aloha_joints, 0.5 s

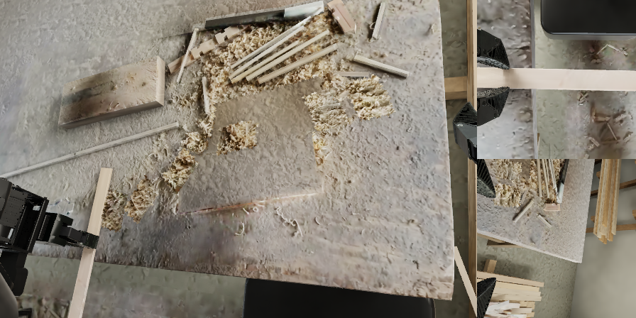R joints 20 -8 -27 -153 16 71 58, 374 -321 217, 77 26 -59, 31 -95 -2, 95. L joints 52 135 -21 -125 -47 -1 -20, 149 445 19, -13 15 -98, 1 99 15, 25. Camera 140 -213 715, 26 40 -88, 11 -92 -38
[0.905, 2.352, -0.368, -2.188, -0.816, -0.020, -0.356, 0.27, 0.344, -0.138, -0.463, -2.671, 0.276, 1.240, 1.019, 1.00]

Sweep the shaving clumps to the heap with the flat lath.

[1.017, 2.393, -0.185, -2.349, -0.819, 0.064, -0.563, 0.00, 0.344, -0.138, -0.463, -2.671, 0.276, 1.240, 1.019, 1.00]
